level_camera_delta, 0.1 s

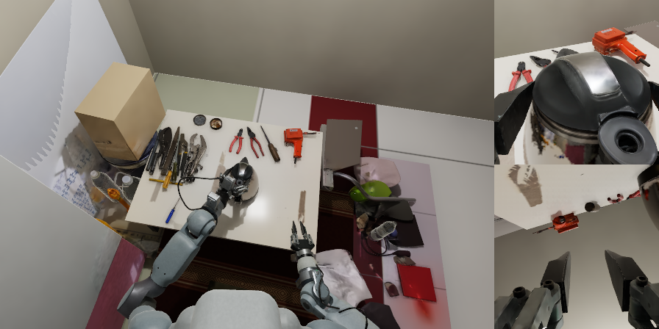R 220 1171 349, -9 25 96, -97 -25 -2, 31. L -11 1101 549, 49 26 83, 86 0 -51, 89. Camera 1269, 1 88 47, 100 -1 0

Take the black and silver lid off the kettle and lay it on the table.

R500500500500500500499 L500500500500500500489
